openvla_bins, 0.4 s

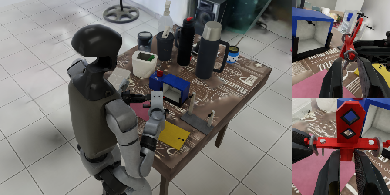R 37 15 1086, -2 -45 89, 100 -1 2, 14. L -8 2 1081, 100 0 3, 3 45 -89, 17. Camera 864, 0 -70 -71

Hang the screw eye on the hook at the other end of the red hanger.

128 128 128 128 128 128 0 128 128 128 127 128 128 96
